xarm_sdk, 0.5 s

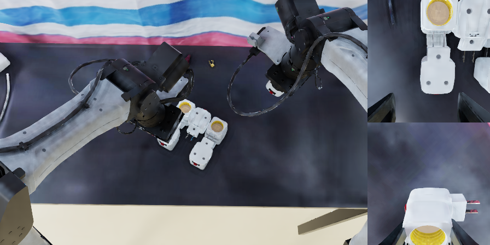R 375 -179 120, 17 6 -98, 74 -66 9, 37. L 281 82 100, 13 -11 -99, -48 -87 3, 57. Camera -7 13 855, 36 2 -93, 1 -100 -2
right.set_servo_cartesian([375.2, -178.6, 119.8, 174.8, -9.2, 49.2])
right.set_gripper_position(316)
left.set_servo_cartesian([280.6, 81.9, 100.4, 178.0, -9.5, -28.6])
left.set_gripper_position(494)

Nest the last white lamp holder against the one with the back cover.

right.set_servo_cartesian([285.0, -63.1, 132.5, 178.5, -9.8, 56.7])
right.set_gripper_position(0)
left.set_servo_cartesian([357.3, 211.6, 114.1, 180.2, -0.6, -22.3])
